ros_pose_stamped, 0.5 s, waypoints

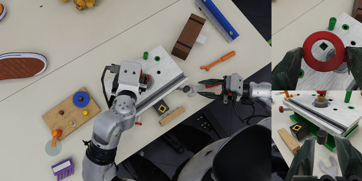R 186 -146 99, 69 68 -25, 70 -72 0, 27. L 334 10 155, 55 -57 -61, -72 -69 -1, 55. Camera 164 128 771, 20 -15 -97, -59 -81 1
right_pose: {position: {x: 0.1865, y: -0.1462, z: 0.0987}, orientation: {x: -0.733, y: -0.299, z: -0.565, w: 0.231}}
right_gripper: {position: 0.0272}
left_pose: {position: {x: 0.3338, y: 0.0096, z: 0.1550}, orientation: {x: 0.824, y: -0.353, z: 0.409, w: 0.171}}
left_gripper: {position: 0.0554}

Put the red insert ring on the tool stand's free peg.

right_pose: {position: {x: 0.1866, y: -0.1463, z: 0.0986}, orientation: {x: -0.733, y: -0.299, z: -0.565, w: 0.231}}
right_gripper: {position: 0.0275}
left_pose: {position: {x: 0.4191, y: 0.1178, z: 0.1627}, orientation: {x: 0.891, y: -0.078, z: 0.445, w: 0.038}}
left_gripper: {position: 0.0140}
